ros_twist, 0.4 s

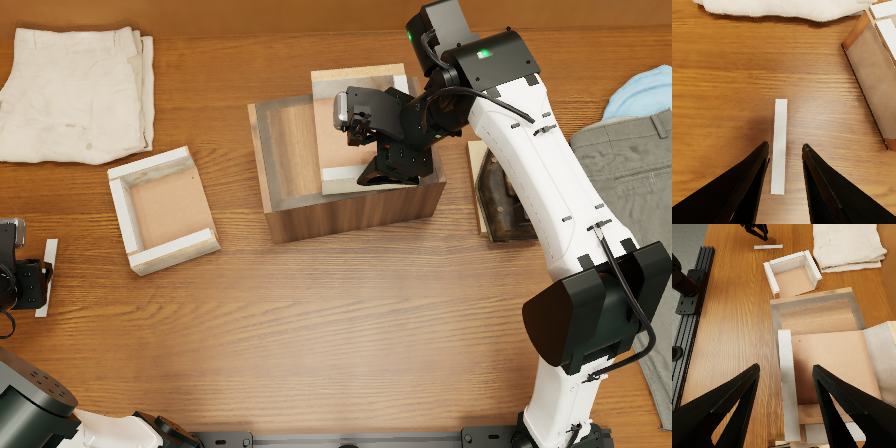R 366 -17 236, -2 60 -80, 100 0 -3, 58. L 277 494 54, 55 -1 -84, 1 -100 2, 36. Camera 27 23 907, 35 0 -94, -2 -100 -1

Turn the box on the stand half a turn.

right_twist: {linear: {x: 0.000, y: 0.001, z: -0.004}, angular: {x: 0.00, y: 0.01, z: 0.00}}
right_gripper: {position: 0.059}
left_twist: {linear: {x: 0.000, y: 0.000, z: 0.000}, angular: {x: 0.00, y: 0.00, z: 0.00}}
left_gripper: {position: 0.036}
